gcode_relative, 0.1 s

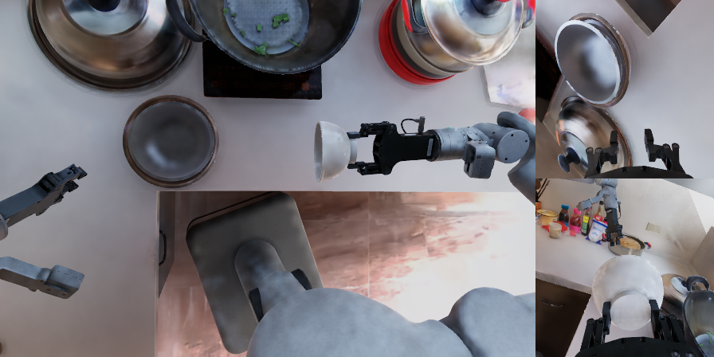R 321 -172 277, 26 96 -9, 92 -22 34, 45. L 430 301 173, 25 -52 -82, -34 74 -58, 31. Camera 356 82 766, -6 -18 -98, -32 -93 19

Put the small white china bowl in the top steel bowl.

T1 G91 G1 X2.9 Y-1.3 Z5.5 A1.6 B-0.5 C-0.2 S0.0
T2 G91 G1 X0.0 Y0.0 Z0.0 A0.0 B0.0 C0.0 S31.8
